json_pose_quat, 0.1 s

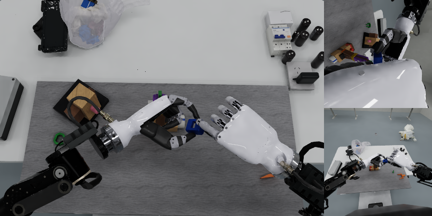R 351 -69 367, 22 81 -54, 15 52 84, 23, tips -56 115 184, -63 164 203, -63 120 151, -83 124 141, -103 129 132. L 352 -56 357, -26 -96 6, 97 -26 -1, 27, tips 36 114 188, 39 178 198, 43 127 147, 64 131 139, 85 135 132. Camera 150 3 977, 36 1 -93, 2 -100 0
{"right": {"position": [0.351, -0.069, 0.367], "rotation": [0.060, 0.120, 0.868, 0.477], "gripper": 0.023, "thumb": [-0.056, 0.115, 0.184], "index": [-0.063, 0.164, 0.203], "middle": [-0.063, 0.120, 0.151], "ring": [-0.083, 0.124, 0.141], "little": [-0.103, 0.129, 0.132]}, "left": {"position": [0.352, -0.056, 0.357], "rotation": [0.439, 0.543, 0.422, -0.579], "gripper": 0.027, "thumb": [0.036, 0.114, 0.188], "index": [0.039, 0.178, 0.198], "middle": [0.043, 0.127, 0.147], "ring": [0.064, 0.131, 0.139], "little": [0.085, 0.135, 0.132]}}

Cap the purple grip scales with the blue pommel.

{"right": {"position": [0.349, -0.080, 0.373], "rotation": [0.060, 0.121, 0.869, 0.477], "gripper": 0.028, "index": [-0.063, 0.163, 0.203]}, "left": {"gripper": 0.000, "thumb": [0.036, 0.113, 0.188]}}
